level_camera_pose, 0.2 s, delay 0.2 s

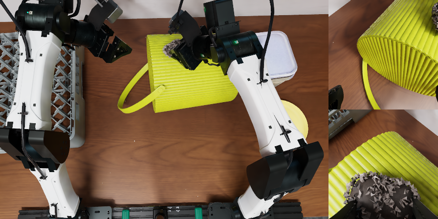R 36 615 384, -57 72 40, 62 6 78, 44. L -126 598 398, 64 72 28, 60 -25 -76, 90. Camera 885, 0 95 32, 100 0 0
R509654346443572540562506578044 L469649350564572528560475424090

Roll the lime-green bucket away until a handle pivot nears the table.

R505651346439569540559505581037 L468650350564572528561475425091
